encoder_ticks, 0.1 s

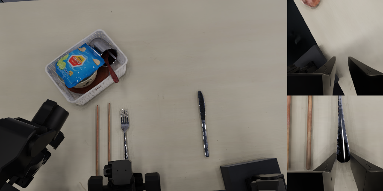R joints 85 122 72 -42 23 92, 94 49 23, 38 -7 -92, -11 -99 3, 15. L joints -29 79 56 -85 -19 -82, 156 276 145, -10 43 -90, 74 -57 -35, 19. Camera 122 -5 769, 26 -4 -96, -17 -99 0
3018,3440,2869,1570,2306,3095,15,1715,2949,2689,1079,1832,1116,19

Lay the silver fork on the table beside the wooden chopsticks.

3017,3440,2868,1571,2306,3095,29,1715,2949,2689,1079,1832,1116,19
